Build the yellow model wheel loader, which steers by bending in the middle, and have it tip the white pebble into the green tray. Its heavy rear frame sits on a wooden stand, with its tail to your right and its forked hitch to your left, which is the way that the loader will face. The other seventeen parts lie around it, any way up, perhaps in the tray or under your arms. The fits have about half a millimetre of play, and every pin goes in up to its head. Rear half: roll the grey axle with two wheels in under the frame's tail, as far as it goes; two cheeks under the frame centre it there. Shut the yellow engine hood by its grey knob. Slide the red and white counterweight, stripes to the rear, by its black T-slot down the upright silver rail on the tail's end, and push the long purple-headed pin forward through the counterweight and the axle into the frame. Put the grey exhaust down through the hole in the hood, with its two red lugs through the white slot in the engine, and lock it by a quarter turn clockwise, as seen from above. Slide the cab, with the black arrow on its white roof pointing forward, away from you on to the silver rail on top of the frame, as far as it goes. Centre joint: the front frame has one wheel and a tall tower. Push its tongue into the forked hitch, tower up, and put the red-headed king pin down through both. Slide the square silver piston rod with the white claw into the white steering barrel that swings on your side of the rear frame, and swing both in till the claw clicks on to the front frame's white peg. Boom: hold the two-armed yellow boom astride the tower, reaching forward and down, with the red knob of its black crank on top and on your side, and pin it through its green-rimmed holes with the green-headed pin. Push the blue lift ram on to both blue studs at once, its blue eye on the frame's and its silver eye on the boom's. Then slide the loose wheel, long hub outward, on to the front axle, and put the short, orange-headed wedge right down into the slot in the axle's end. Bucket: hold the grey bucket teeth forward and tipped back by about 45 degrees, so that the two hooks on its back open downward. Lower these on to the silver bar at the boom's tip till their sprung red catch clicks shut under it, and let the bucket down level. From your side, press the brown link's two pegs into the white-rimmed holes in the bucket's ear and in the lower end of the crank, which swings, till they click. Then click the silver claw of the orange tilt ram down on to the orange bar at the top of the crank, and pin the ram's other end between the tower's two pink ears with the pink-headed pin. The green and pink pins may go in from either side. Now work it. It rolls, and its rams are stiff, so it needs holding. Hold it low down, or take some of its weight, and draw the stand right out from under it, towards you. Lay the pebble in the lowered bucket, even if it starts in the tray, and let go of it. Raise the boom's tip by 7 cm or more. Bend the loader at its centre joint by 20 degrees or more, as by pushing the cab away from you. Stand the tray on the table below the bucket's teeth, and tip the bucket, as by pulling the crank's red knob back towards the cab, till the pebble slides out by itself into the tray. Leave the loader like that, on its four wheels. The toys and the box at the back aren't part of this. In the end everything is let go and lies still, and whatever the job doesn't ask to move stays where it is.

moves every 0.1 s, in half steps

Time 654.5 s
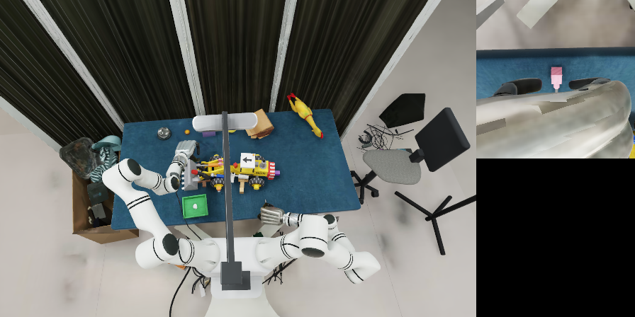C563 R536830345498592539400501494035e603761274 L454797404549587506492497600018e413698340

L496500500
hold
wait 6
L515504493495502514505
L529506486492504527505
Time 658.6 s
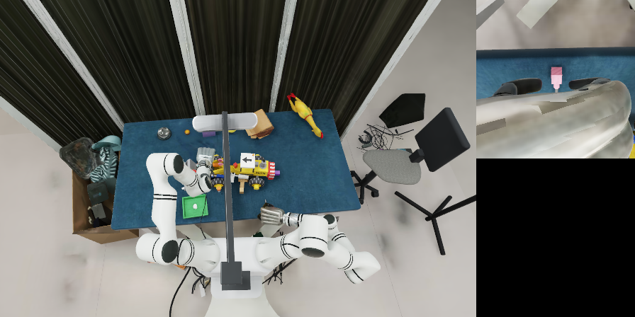C563 R536830345498592539400501494035e603761274 L468808398521598495495506600013e445698347

L500492500501500488492
L500492498501500488492
L500492498501500488492
L502494498501500486492
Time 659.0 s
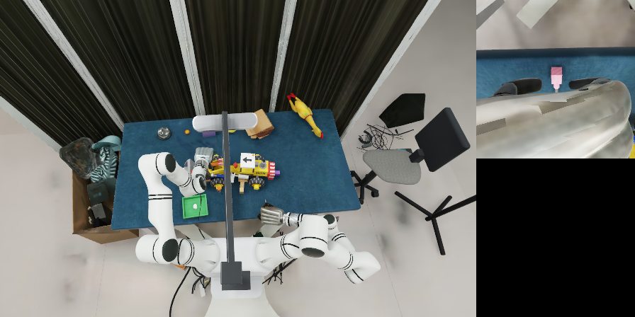C563 R536830345498592539400501494035e603761274 L468806398530595496495505600013e438698347

L502494500501502486492
L500494498501502488492
L502494498501500488492
L502494498499500486492
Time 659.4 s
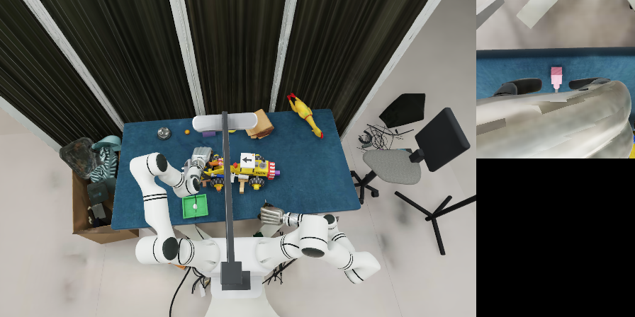C563 R536830345498592539400501494035e603761274 L468805398538592497496505600013e432699346

L502496496499500492492
L502498496
L504498498
L502500498
